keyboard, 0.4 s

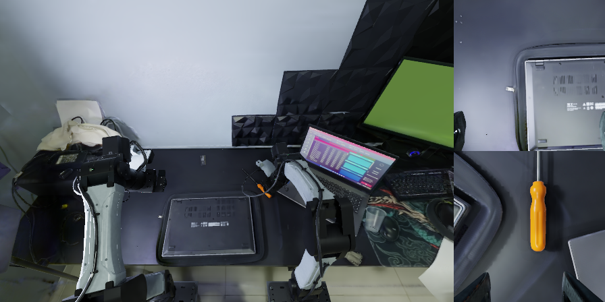R 164 744 441, -15 97 19, 80 0 60, 52. L -277 553 351, 3 89 46, 100 -2 -2, 98. Camera 852, -2 75 66, 100 3 0

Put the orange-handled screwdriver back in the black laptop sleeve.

esc
